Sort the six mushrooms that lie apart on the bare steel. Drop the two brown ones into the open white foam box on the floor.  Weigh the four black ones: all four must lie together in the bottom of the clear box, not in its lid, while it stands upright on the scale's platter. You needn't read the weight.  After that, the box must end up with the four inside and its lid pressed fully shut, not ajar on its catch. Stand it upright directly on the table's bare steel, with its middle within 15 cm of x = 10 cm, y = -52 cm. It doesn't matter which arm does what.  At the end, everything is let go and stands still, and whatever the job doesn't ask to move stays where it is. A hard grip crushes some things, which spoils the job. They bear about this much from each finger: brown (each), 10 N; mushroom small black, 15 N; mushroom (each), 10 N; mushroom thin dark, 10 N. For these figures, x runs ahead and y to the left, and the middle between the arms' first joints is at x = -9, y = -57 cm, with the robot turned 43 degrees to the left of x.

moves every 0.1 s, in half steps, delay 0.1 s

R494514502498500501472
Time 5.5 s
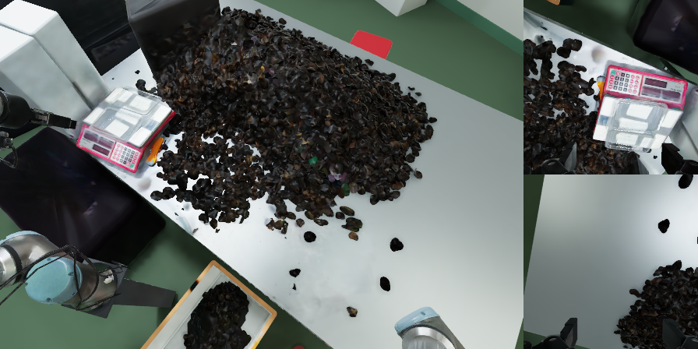C563 R665647293513587547403503522088 L365650363511588545403501523088

R487530504496500501472
R473560509490498503472
R461586511486498502490
R446620515480498504483
R433646520478498505500
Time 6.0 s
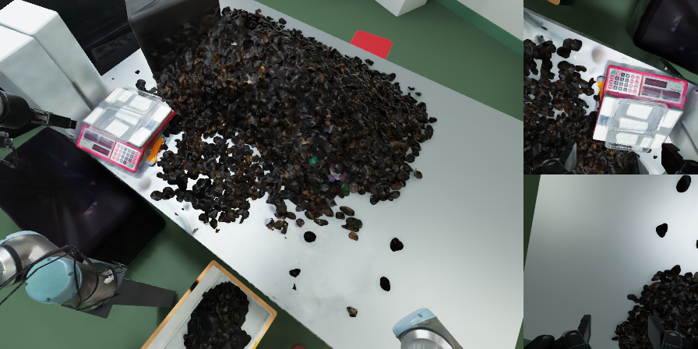C563 R662653294512589544402502522061 L365650363511588545403501523088

R423668523475496506500
R417680523473496507500
R413688524471496507500
R413692524471496507500
R411694523470496506500
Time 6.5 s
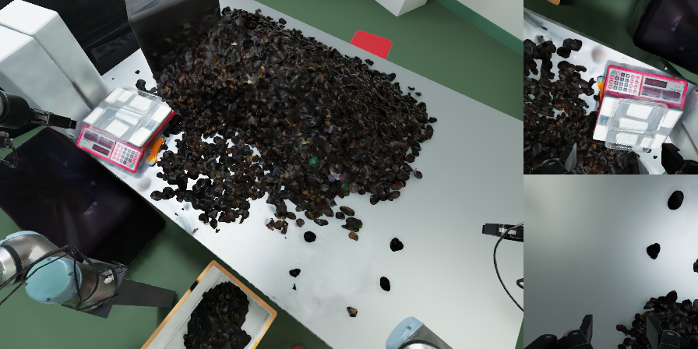C563 R651678297508594532402502520060 L365650363511588545403501523088

R411694523470496506500
R411694523470496506500
R411694523470496506500
R411692523471496507500
R411690523471496507500
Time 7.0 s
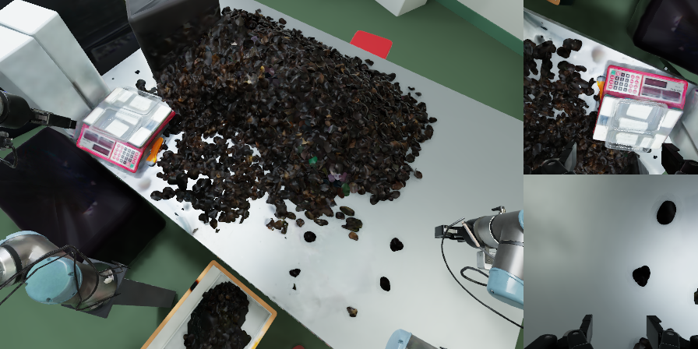C563 R638707301504598517402501518060 L365650363511588545403501523088

R418676520473498507500
R426660518477498506500
R439632514480498504500
R449608510484498503500
R466572507490498501500
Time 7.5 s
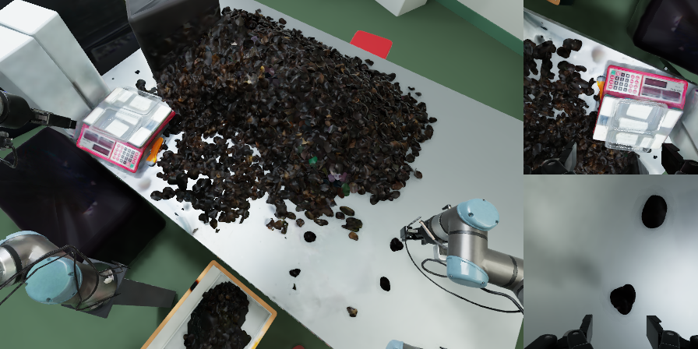C563 R626733304500600504401500516060 L365650363511588545403501523088

R480544504494498500500
R490522501
R496510501
R498504501
hold
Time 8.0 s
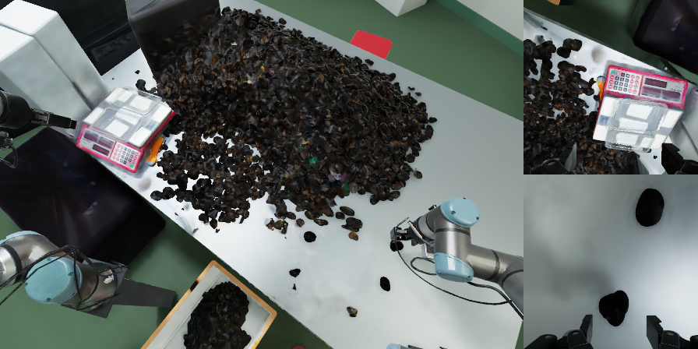C563 R623740305500600500401500515060 L365650363511588545403501523088

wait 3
R502514499
R505530496
R506546494500502500500
R508558491
R506560494
R504558494
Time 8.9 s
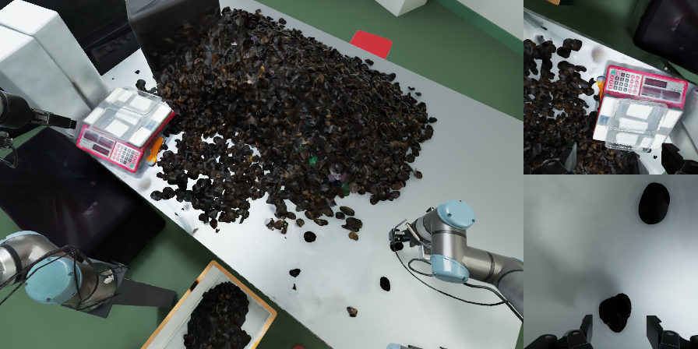C563 R624744304500600500401500516060 L365650363511588545403501523088

R503556497
R501556497
R501540497
R501526497
R501514497
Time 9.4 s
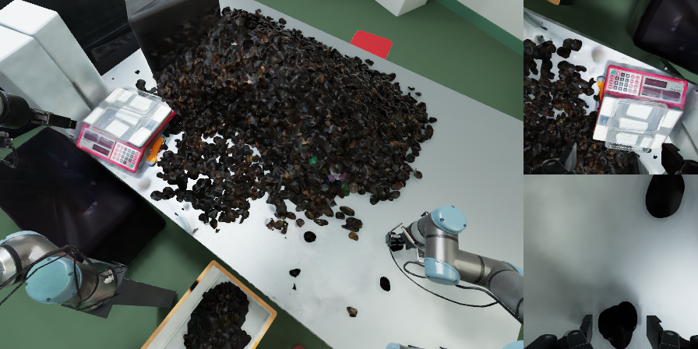C563 R624752304500600500401500516060 L365650363511588545403501523088

R501506497
hold
hold
hold
R500500500500500500478
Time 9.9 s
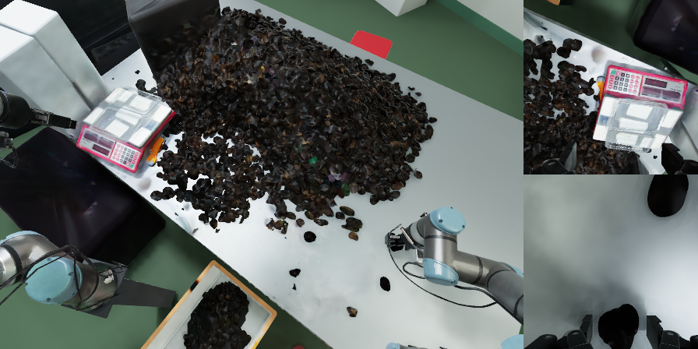C563 R624754304500600500401500516060 L365650363511588545403501523088

R500500500500500500478
R500498500500500500478
hold
R500486500500500500489
R500472500
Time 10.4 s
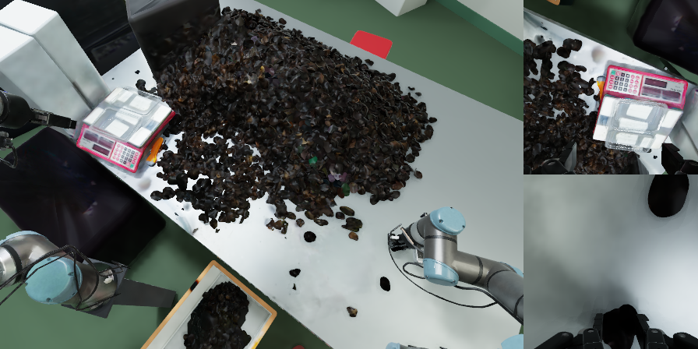C563 R624754304500600500401500516038 L365650363511588545403501523088

R501450502
R501430502
R501426502
R501426502
R501446502
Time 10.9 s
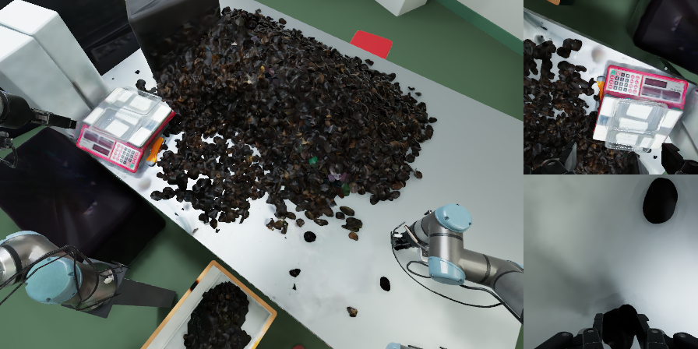C563 R624747304500600500401500516038 L365650363511588545403501523088

R501466502
R501482502
R499490503
R499494503
R499496503
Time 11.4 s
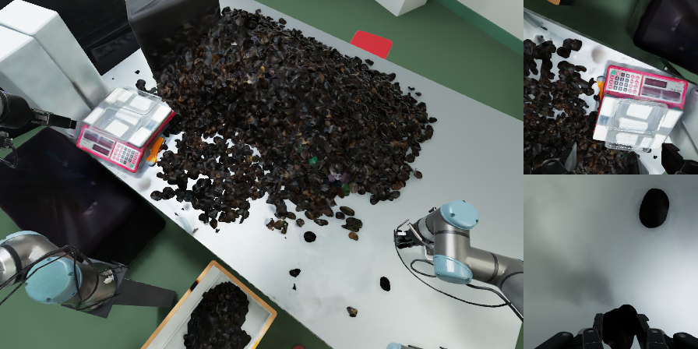C563 R624742304500600500401500516038 L365650363511588545403501523088

hold
R485500499
R470500497
R439502493
R415504490
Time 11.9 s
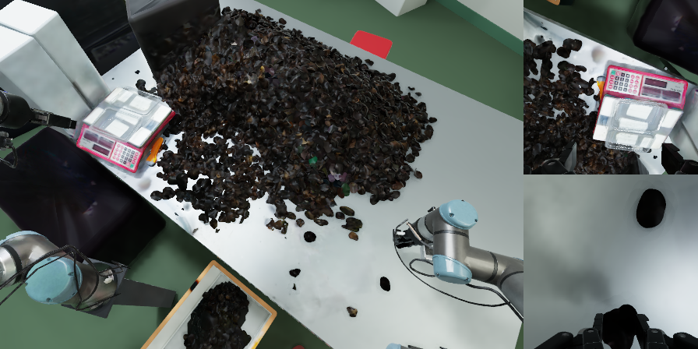C563 R622741304500600500401500516038 L365650363511588545403501523088

R380506487
R353506483
R329508480
R314506479
R308508479
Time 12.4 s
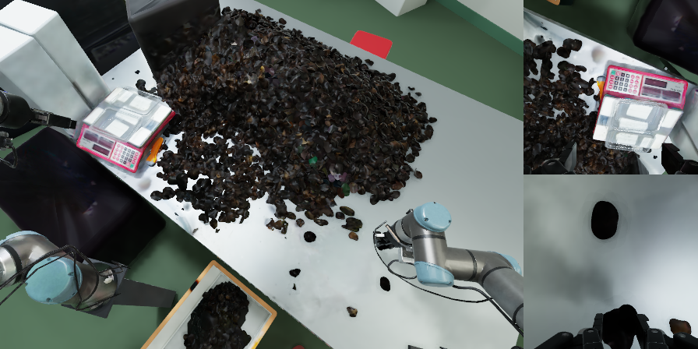C563 R604741302500600500401500516038 L365650363511588545403501523088

R307508477
R322508478
R338508479
R366506483
R390506485
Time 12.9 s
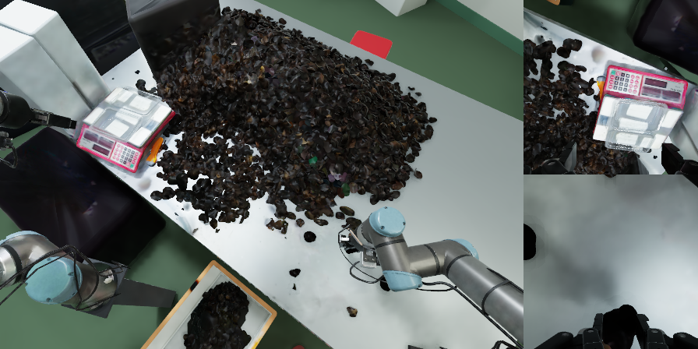C563 R577742299500600500401500516038 L365650363511588545403501523088

R427504490
R458504493
R478504497
R491504499
R497504499
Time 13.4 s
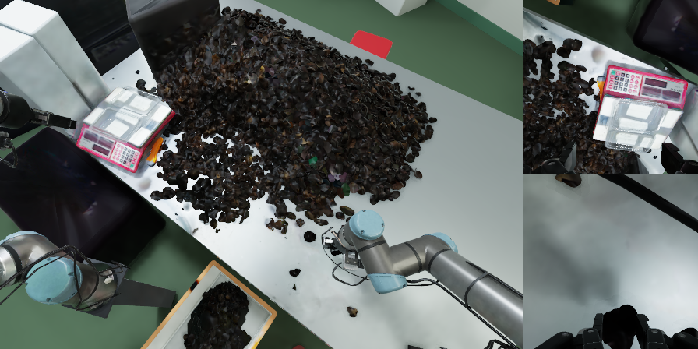C563 R566742298500600500401500516038 L365650363511588545403501523088

hold
hold
R500516500
R500532500
R500544500
R502554499
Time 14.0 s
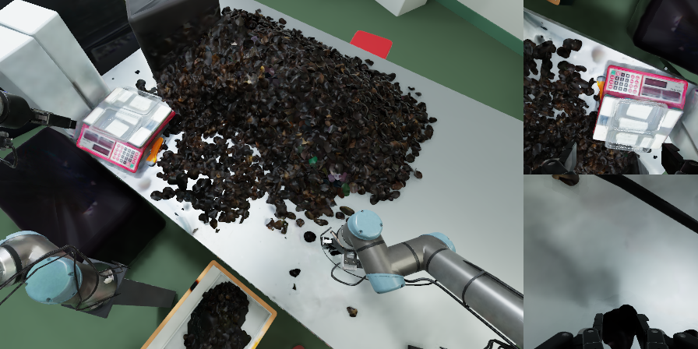C563 R565744298500600500401500516038 L365650363511588545403501523088

R502556499
R502558499
R502542499
R501526497
R501514497
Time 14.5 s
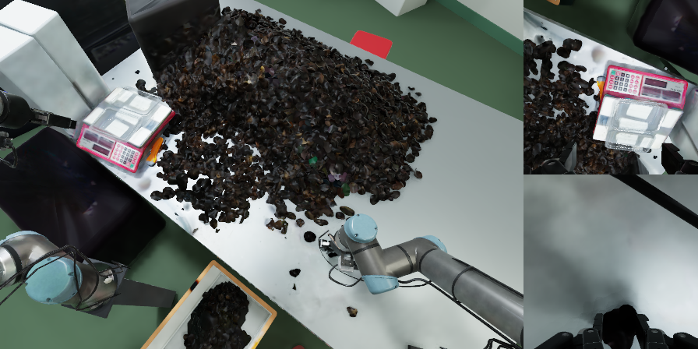C563 R565752298500600500401500516038 L365650363511588545403501523088

R502506499
hold
hold
hold
hold
R500500500500500500519
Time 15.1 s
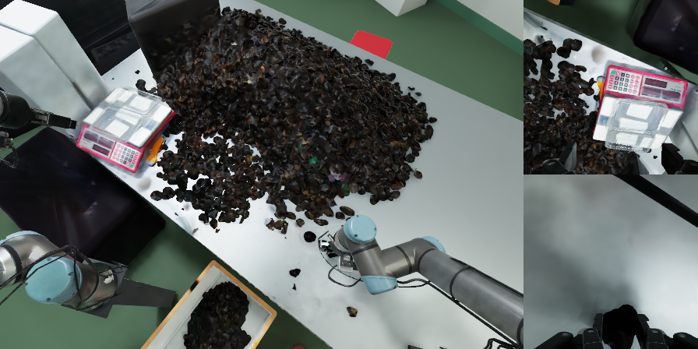C563 R565753298500600500401500516038 L365650363511588545403501523088

R500498500500500500519
R500498500500500500519
R500496500500500500519
R500482500500500500509
R500466500
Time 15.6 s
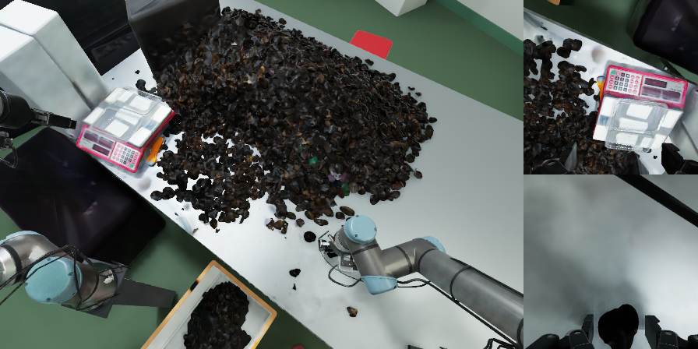C563 R566753298500600500401500516057 L365650363511588545403501523088

R500434500
R502406499
R537406477501502502500
R572412456501506502500
R612442430501508502500
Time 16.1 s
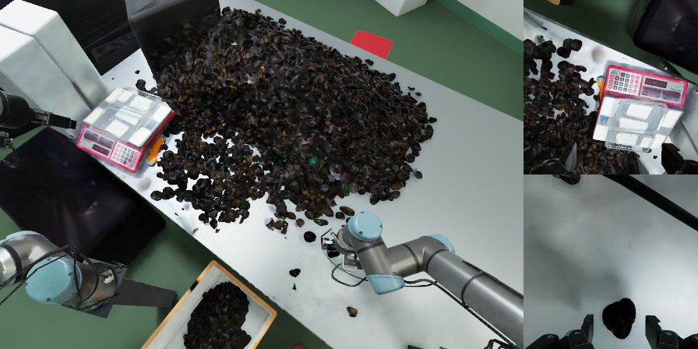C563 R567744297500600500401500516057 L365650363511588545403501523088

R639472410500510500500
R655494401500512500500
R661508395500512500500
R651514400500510500500
R640516408500510500500
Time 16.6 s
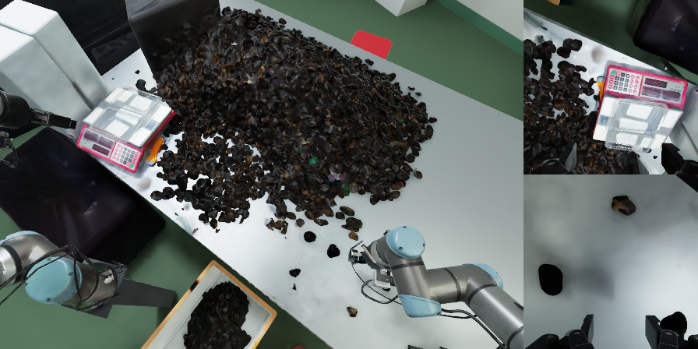C563 R588739284500600500402500521057 L365650363511588545403501523088

R614514423500508500500
R593512438500506500500
R560510459
R536506476
R517504486
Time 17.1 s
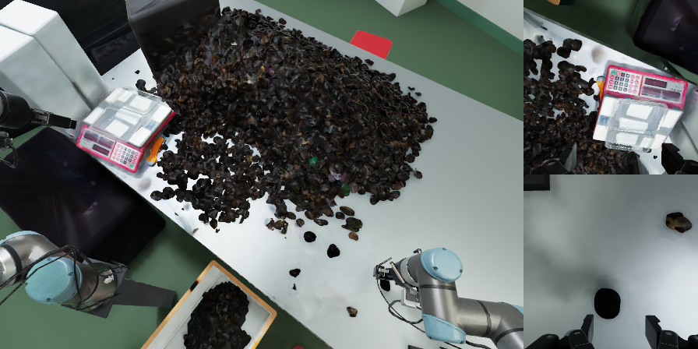C563 R604741274500600500403500525057 L365650363511588545403501523088

R508502493
R503500497
hold
hold
hold
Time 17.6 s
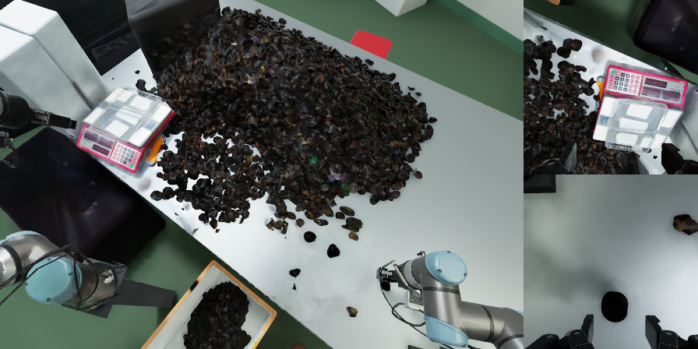C563 R606741273500600500403500525057 L365650363511588545403501523088

R501514497500502500494
R503526495500504500494
R504540494500506500494
R506548492500506500490
R504552494
R503552495
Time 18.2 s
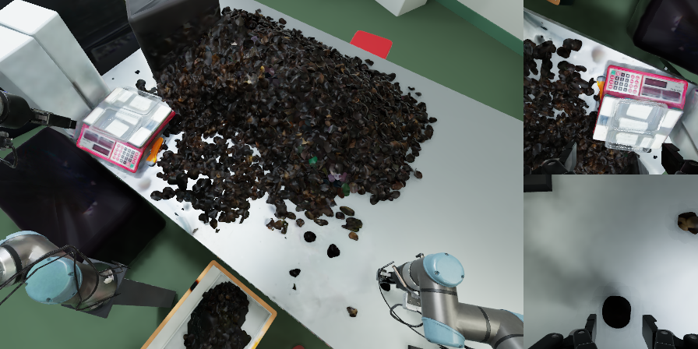C563 R606745272500600500404500527052 L365650363511588545403501523088

R501552497
R502552499
R500538500
R500524500
R500512500
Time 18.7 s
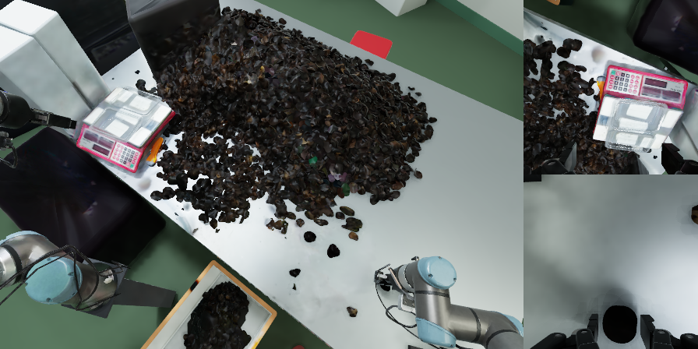C563 R607752271500600500404500528048 L365650363511588545403501523088

R500506500
hold
hold
hold
R501500502500500500483
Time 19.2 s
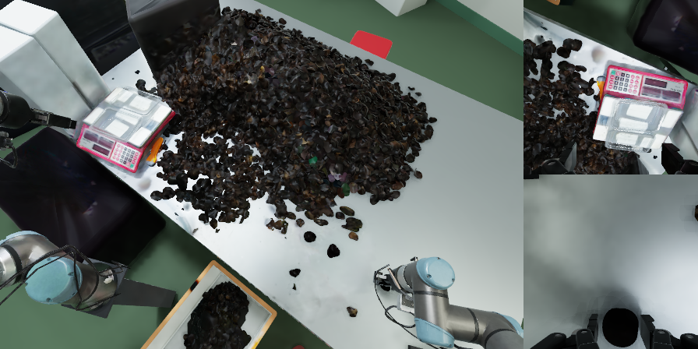C563 R607754271500600500404500528048 L365650363511588545403501523088

R501498502500500500483
R501498502500500500483
hold
R500486500500500500494
R500472500
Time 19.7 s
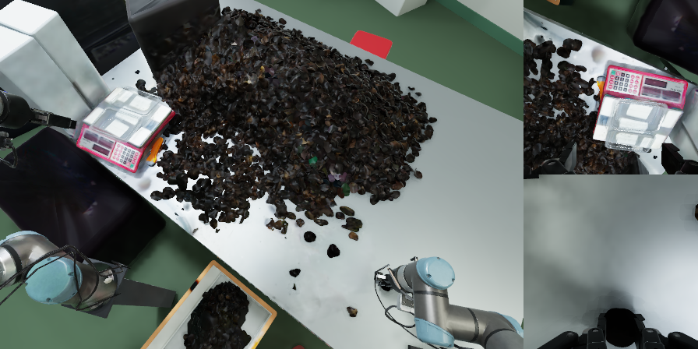C563 R607754271500600500404500528030 L365650363511588545403501523088

R500450500
R500432500
R500426500
R500428500
R500448500
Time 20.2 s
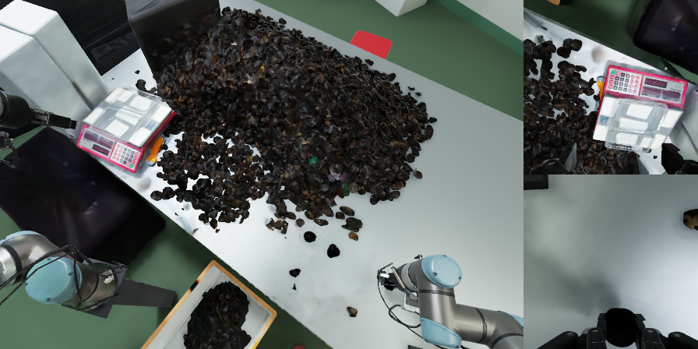C563 R607746271500600500404500528031 L365650363511588545403501523088

R500468500
R500482500
R500492500
hold
hold
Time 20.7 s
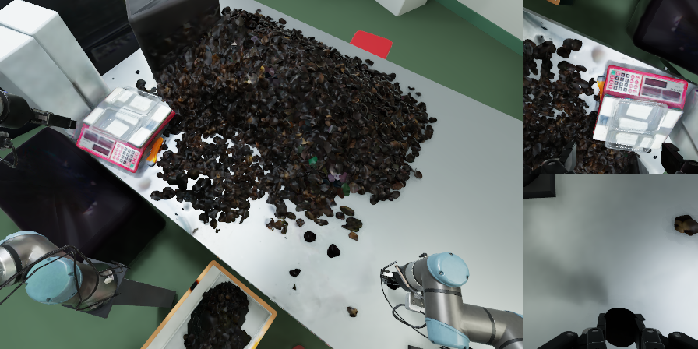C563 R607741271500600500404500528031 L365650363511588545403501523088

hold
R483500499
R466502500
R431504501
R403506504
R367506506
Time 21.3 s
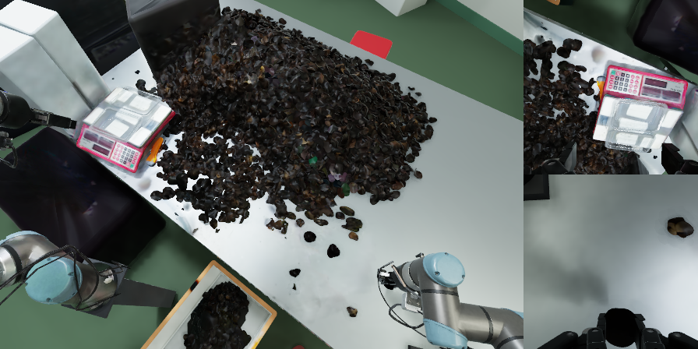C563 R603741271500600500404500528031 L365650363511588545403501523088

R340508506
R334508506
R335508503
R358508502
R380508501
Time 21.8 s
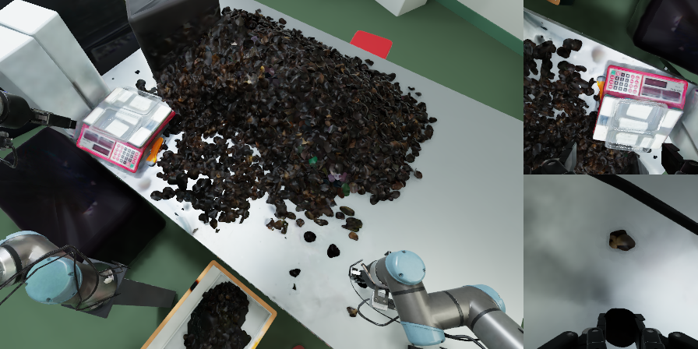C563 R581742273500600500404500528031 L365650363511588545403501523088

R418506501
R449504500
R475504500
R487502500
R494502500
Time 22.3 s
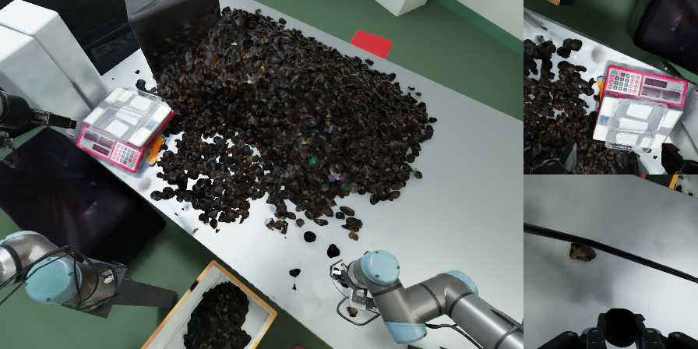C563 R569742273500600500404500528031 L365650363511588545403501523088

hold
hold
R500516500
R500532500
R500544500
R501554497
